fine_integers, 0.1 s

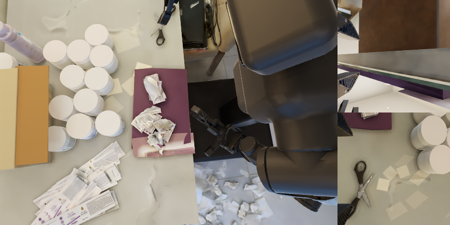R 247 -346 193, 34 -3 -94, -9 -100 0, 108. L 127 5 -27, 73 -68 -1, 1 0 100, 60. Camera 249 165 880, -1 -17 -99, -100 7 0
24699,-34647,19261,30771,-1453,5454,10800,12700,451,-2675,14760,6498,6405,6032

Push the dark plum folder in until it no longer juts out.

24704,-34661,19259,30763,-1464,5462,10797,13999,448,-2592,14745,6445,6437,6032
